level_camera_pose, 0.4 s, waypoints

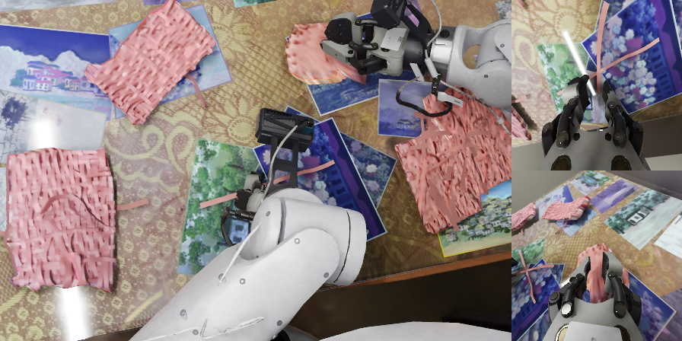R 258 820 387, -87 41 25, 36 21 91, 21. L 170 841 156, 2 94 35, 99 3 -14, 21. Camera 865, 18 96 22, 98 -18 0
R564705347413541525536521591021 L542710289502594535599503486021

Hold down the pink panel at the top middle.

R561699345417547529542521588022 L540702292511592538598495483022
